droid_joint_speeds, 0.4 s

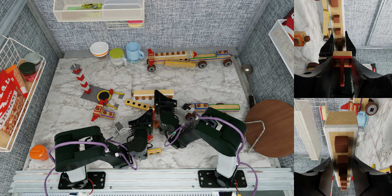R joints 53 108 35 74 55 88, 356 -36 145, 100 -5 1, 1 -5 -100, 32. L joints -74 103 27 76 -73 -91, 251 6 153, 100 -1 0, 0 2 100, 31. Camera -117 3 859, 54 1 -84, -1 -100 -2

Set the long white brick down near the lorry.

[-0.05, 0.04, 0.05, -0.04, -0.05, -0.02, 1.00, -0.03, -0.07, -0.04, -0.04, -0.01, 0.10, 1.00]
